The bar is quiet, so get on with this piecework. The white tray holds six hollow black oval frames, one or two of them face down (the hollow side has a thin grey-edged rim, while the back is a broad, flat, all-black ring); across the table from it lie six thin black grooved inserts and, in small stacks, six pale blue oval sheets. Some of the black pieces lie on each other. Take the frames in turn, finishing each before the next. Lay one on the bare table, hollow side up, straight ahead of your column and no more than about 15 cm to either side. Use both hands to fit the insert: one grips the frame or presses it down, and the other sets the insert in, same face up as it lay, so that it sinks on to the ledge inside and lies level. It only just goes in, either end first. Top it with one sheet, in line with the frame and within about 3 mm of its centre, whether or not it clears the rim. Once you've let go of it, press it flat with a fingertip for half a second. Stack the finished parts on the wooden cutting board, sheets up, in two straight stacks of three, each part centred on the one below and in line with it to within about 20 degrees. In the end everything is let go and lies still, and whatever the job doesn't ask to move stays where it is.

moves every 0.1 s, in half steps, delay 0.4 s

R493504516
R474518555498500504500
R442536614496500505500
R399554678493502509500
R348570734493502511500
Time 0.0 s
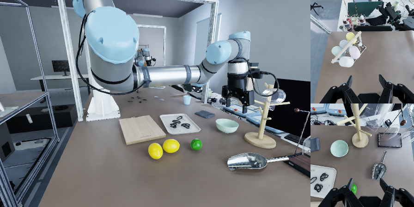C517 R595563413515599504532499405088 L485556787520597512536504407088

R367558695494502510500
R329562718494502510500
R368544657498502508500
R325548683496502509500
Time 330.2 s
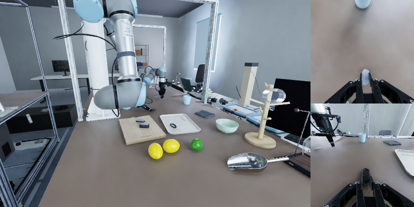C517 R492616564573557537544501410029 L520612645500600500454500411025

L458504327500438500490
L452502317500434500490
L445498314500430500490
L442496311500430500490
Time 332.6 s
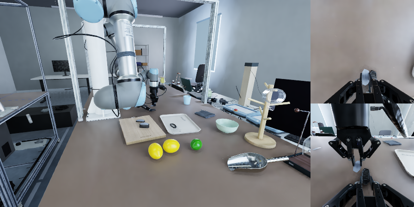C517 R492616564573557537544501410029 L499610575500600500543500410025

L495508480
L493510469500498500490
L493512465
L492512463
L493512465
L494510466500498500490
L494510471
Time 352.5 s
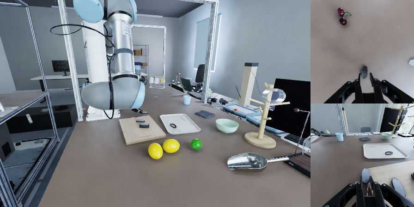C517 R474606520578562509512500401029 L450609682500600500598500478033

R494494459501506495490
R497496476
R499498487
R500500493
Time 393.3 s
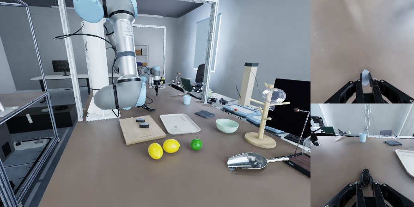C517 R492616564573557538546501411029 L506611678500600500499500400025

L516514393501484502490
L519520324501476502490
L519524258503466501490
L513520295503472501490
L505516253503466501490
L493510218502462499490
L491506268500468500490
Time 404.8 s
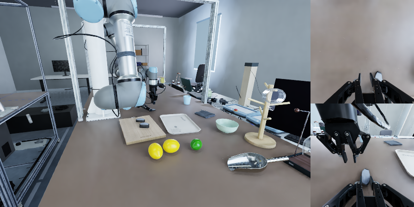C517 R492616564573557538546501411029 L497606593500600500542500409033

L468454631500512500500
L477470583500508500500
L487482545
L494492522
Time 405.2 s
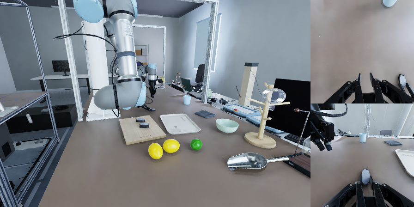C517 R492616564573557538546501411029 L494600617500600500534500406033

L498496508
L499498503
hold
hold
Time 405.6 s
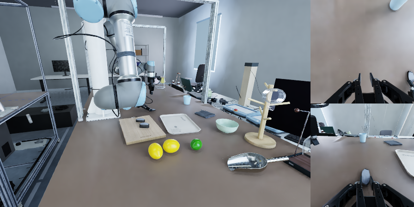C517 R492616564573557538546501411029 L491595630500600500530500405033

hold
R499498498
R499496498
R498484497
R497472495
R496462493
R496452493
R495450491
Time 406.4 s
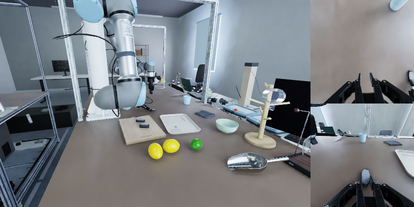C517 R492616563573557538546501411029 L491595630500600500530500405033

R496454493
R496454493
R496452493
R496450493
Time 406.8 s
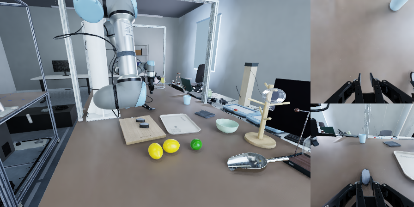C517 R492612562573558537546500411029 L491595630500600500530500405033

R497448490
R497448490
R498454492
R496454493
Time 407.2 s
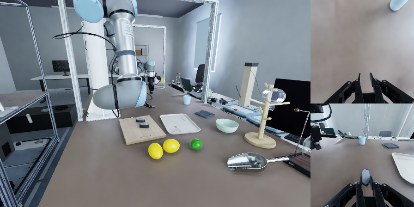C517 R491607561573558537546500411029 L491595630500600500530500405033

R496454493
R496450493
R495448491
R497448490
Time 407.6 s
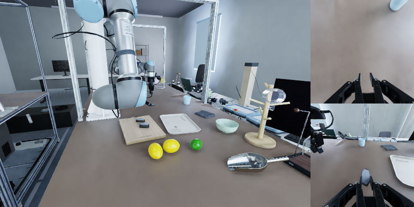C517 R491601560573558537546500411029 L491595630500600500530500405033

R498454492
R497466495
R499476498
R498484501
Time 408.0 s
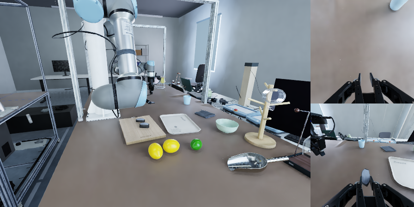C517 R490596559573558537546500411029 L491595630500600500530500405033

R498490501
R498492501
R498494501
R501494502
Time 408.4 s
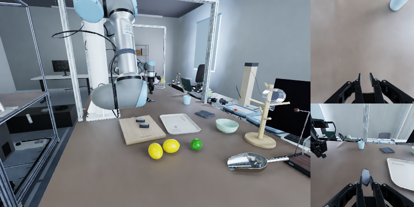C517 R490593558573558537546500411029 L491595630500600500530500405033

hold
hold
hold
R498502497
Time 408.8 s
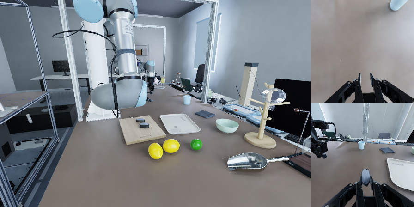C517 R490592558573557538546501411029 L491595630500600500530500405033

R493510488499504503490
R484520472498508504490
R472534454497514507490
R463544434496520509490
R455550413494526510490
R449554395494530510490
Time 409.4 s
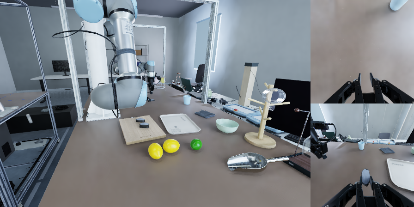C517 R490592557573557537545501411029 L491595630500600500530500405033

R445552379496534509490
R444548366497536507490
R446542358497538502490
R450532353497538499490
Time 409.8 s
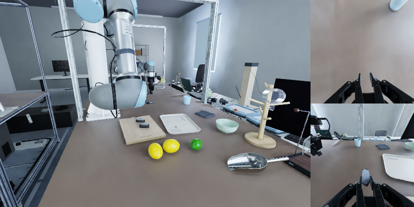C517 R486596550573561531538501408029 L491595630500600500530500405033

R454524353498536497490
R459514357500534493490
R467504366501530490490
R474498378501526490490
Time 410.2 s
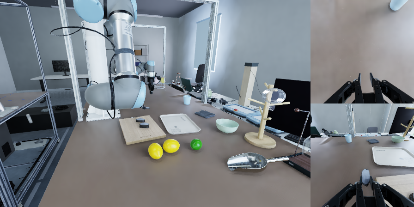C517 R478603533575563517522500402029 L491595630500600500530500405033

R479492394503522489490
R486490413501516490490
R490492436502512492490
R494494459501506495490
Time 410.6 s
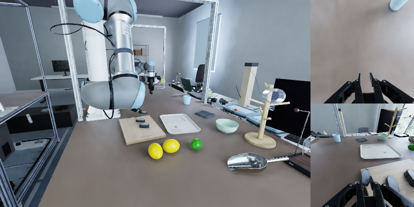C517 R474604516579561506508500400029 L491595630500600500530500405033

R497496476
R497498488
R499500494
hold
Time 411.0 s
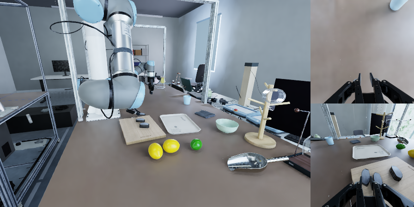C517 R472603507581558502502501400029 L491595630500600500530500405033

hold
hold
R499504487
R499504475
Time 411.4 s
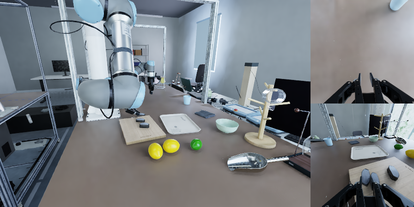C517 R472603505582557501501501400029 L491595630500600500530500405033

R500506465500502500490
R501506458
R501506455
R502506452
R501506462
R501510474
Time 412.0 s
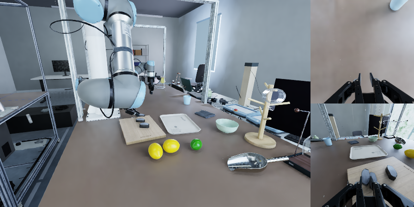C517 R472603502582557501501501400029 L491595630500600500530500405033

R501516486
R500518493
R500520496
R501518497
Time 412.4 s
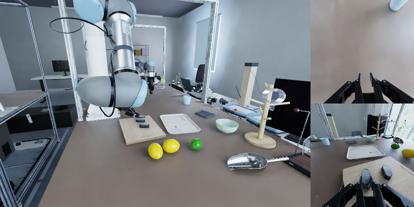C517 R472604497582557501500501400029 L491595630500600500530500405033

R499514498
R500510500
R500506500
R501504502500502500514
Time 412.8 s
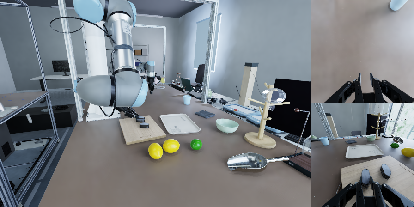C517 R472606496582557501500501400029 L491595630500600500530500405033

R501502502500502500514
R501502502500502500514
R502502499500502500514
R502492499500502500507
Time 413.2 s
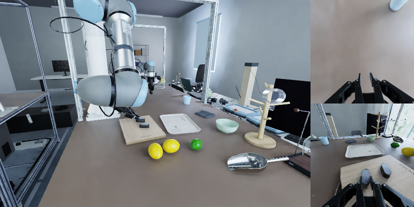C517 R472607496582557501500501400029 L491595630500600500530500405033

R502482499
R500478500500500516500
R500476500501500532500
R500478500500498547500
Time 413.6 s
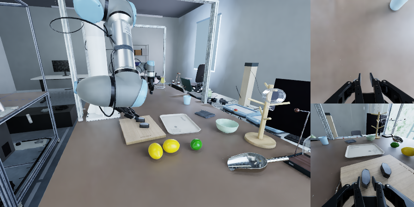C517 R472607496582557500499501400043 L491595630500600500530500405033

R498480501500498556500
R497480502501498560500
R498478504501498564500
R498478504501498564500
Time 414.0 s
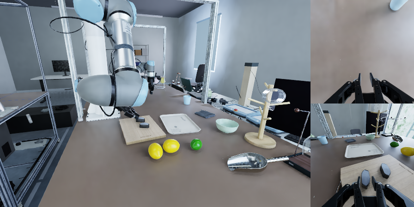C517 R472605496579562500499501400042 L491595630500600500530500405033

R496476505502498566500
R495476503502498566500
R495476503502496566500
R495474503502496566500
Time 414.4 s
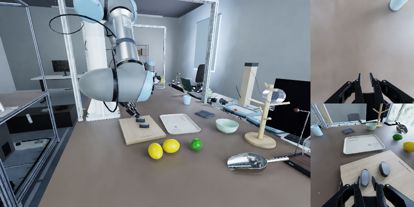C517 R472603496561579499498500400042 L491595630500600500530500405033

R495474503504498565500
R495474503503498563500
R495474503503498563500
R497480502501498548500
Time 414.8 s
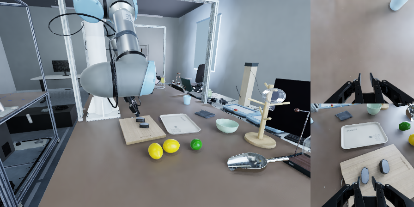C517 R472601496538593499498500400042 L491595630500600500530500405033

R497486502502498534500
R499490503502498520500
R498494501502500511500
hold
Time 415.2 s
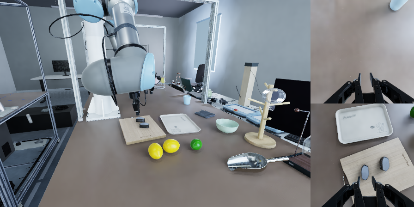C517 R472599496512599500499500400042 L491595630500600500530500405033

hold
hold
hold
hold
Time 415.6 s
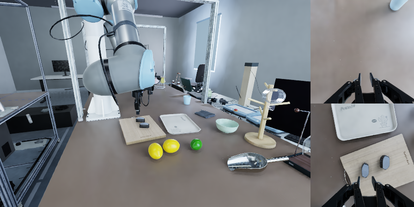C517 R471597496500600500499500400042 L491595630500600500530500405033

hold
hold
hold
hold
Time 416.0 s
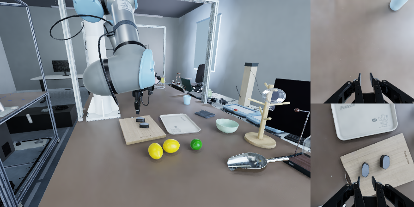C517 R471597496499600501499501400042 L491595630500600500530500405033

hold
hold
hold
hold
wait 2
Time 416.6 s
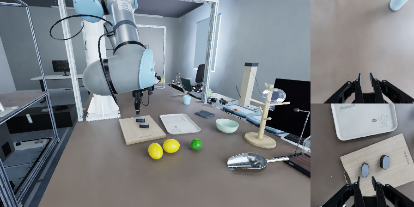C517 R471597496500600500499500400042 L491595630500600500530500405033

hold
hold
hold
hold
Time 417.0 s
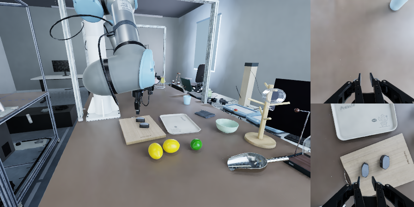C517 R471597496500600500499500400042 L491595630500600500530500405033

done
